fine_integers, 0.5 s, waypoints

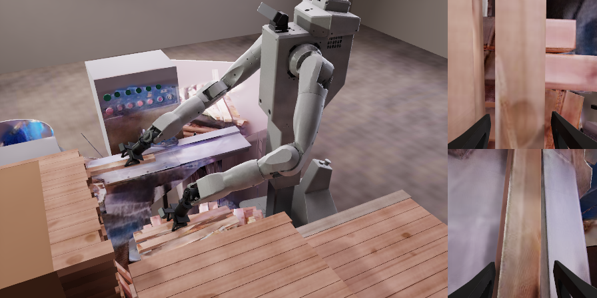R 857 -94 35, 70 -20 -68, 13 -90 41, 53. L 704 320 -72, 48 -16 -86, 15 -95 26, 55. Base. Head 3 58. Camera 863 1637 1240, -24 -79 -56, -95 30 0
85737,-9395,3486,25766,3965,10296,5345,70413,32006,-7161,28224,3034,6943,5471,0,0,0,467,10064

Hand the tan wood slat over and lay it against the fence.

85868,-10487,3506,25800,4017,10307,5453,70450,31701,-7487,28226,3038,6969,5592,-10,2,-3,448,10065
